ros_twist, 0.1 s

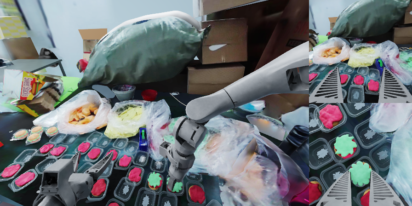R 330 -64 46, 2 3 -100, 75 -66 0, 55. L 348 262 223, 94 0 -34, 0 -100 0, 119. Base. Camera 47 26 659, 84 1 -54, 1 -100 0

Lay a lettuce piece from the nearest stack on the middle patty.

right_twist: {linear: {x: 0.001, y: -0.003, z: -0.004}, angular: {x: 0.00, y: 0.00, z: 0.00}}
right_gripper: {position: 0.053}
left_twist: {linear: {x: 0.000, y: 0.000, z: 0.000}, angular: {x: 0.00, y: 0.00, z: 0.00}}
left_gripper: {position: 0.119}
cmd_vel: {linear: {x: 0.000, y: 0.000}, angular: {z: 0.00}}
